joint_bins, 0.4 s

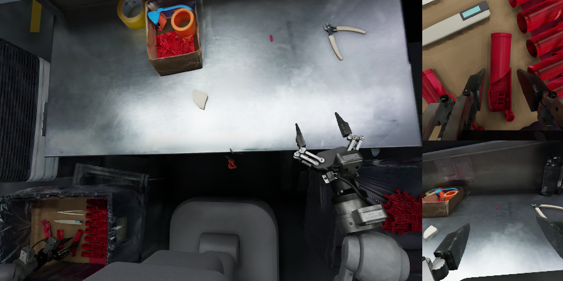R joints -98 65 74 135 40 -34 -25, 417 -329 174, 93 26 -25, 27 -96 -2, 88. L joints 111 -40 -48 -46 -16 -18 51, -55 672 -308, 21 -17 -96, -41 -91 8, 43. Camera 301 -206 781, 11 20 -97, 2 -98 -20

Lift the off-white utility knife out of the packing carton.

128 128 128 128 128 128 128 255 171 147 110 89 148 122 111 125
